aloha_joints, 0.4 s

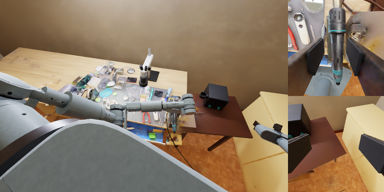R joints 115 -77 -88 -80 16 52 -7, 653 -398 223, 80 1 -61, 2 -100 2, 88. L joints -116 -103 146 -70 1 93 -81, 511 91 137, 23 12 -97, 42 -91 -1, 40. Base. Head 32 52. Camera 18 34 911, 52 33 -79, 53 -85 0
[-2.019, -1.801, 2.553, -1.216, 0.012, 1.625, -1.418, 0.46, 1.999, -1.344, -1.541, -1.391, 0.279, 0.913, -0.124, 1.00, 0.000, 0.000, 0.000, 0.560, 0.906]

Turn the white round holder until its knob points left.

[-1.985, -1.592, 2.560, -1.484, -0.119, 1.629, -1.099, 1.00, 1.999, -1.344, -1.541, -1.391, 0.279, 0.913, -0.124, 1.00, 0.000, 0.000, 0.000, 0.558, 0.906]
